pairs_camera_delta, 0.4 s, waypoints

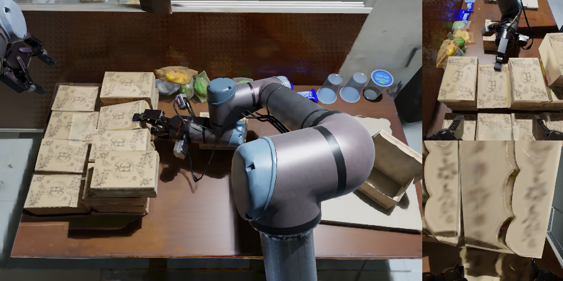R -216 -52 999, -95 -11 29, -20 -47 -86, 73. L -406 -156 824, 49 43 76, 0 87 -49, 87. Camera 947, 1 -49 -87

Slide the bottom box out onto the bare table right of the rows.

R: position x=-4 y=+11 z=+21 rotation rx=+0.0 ry=+3.1 rz=-1.7 grip=+15 | L: position x=+0 y=+0 z=+0 grip=+1
